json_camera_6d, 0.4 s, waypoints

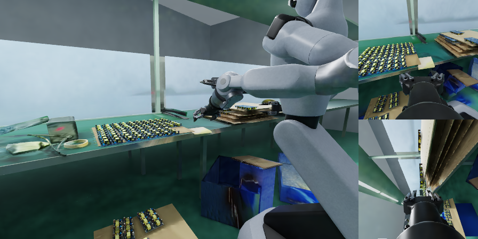R 550 -78 1167, -99 0 11, 2 98 18, 42. L 117 6 864, -21 43 88, 96 -6 26, 90. Camera 259, 0 -98 -19
{"right": {"position": [0.550, -0.078, 1.167], "rotation": [0.109, -0.182, 0.977, 0.019, 0.983, 0.181], "gripper": 0.042}, "left": {"position": [0.117, 0.006, 0.864], "rotation": [-0.165, -0.903, 0.397, 0.964, -0.062, 0.260], "gripper": 0.090}}

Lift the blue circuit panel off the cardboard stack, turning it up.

{"right": {"position": [0.523, -0.078, 1.195], "rotation": [0.115, -0.189, 0.975, 0.011, 0.982, 0.189], "gripper": 0.042}, "left": {"position": [0.117, 0.006, 0.864], "rotation": [-0.165, -0.903, 0.397, 0.964, -0.062, 0.260], "gripper": 0.090}}
